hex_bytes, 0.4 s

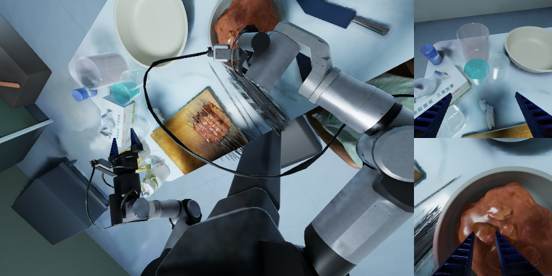R -122 710 -48, -47 88 -2, -3 0 100, 35. L -522 548 -355, -44 56 70, 85 2 52, 103. Camera 787, -28 84 -47, 95 32 0

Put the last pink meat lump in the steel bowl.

8098057E48008008008D3800800800800800800000
